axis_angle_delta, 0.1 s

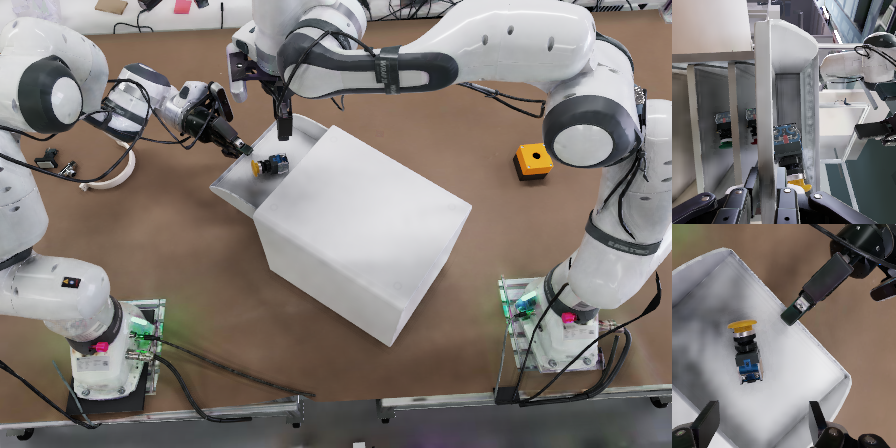R 331 87 341, -2 10 -99, 99 11 -1, 73. L 347 182 222, -62 -79 0, 1 -1 100, 14. Camera -301 2 1136, 44 -1 -90, -6 -100 -1

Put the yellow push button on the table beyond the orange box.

right position: -0.3 4.5 0.0; rotation: 0.02 -0.07 1.00 6.7; gripper: 7.3
left position: 2.0 3.1 -0.1; rotation: 0.30 0.29 -0.91 1.7; gripper: 0.0
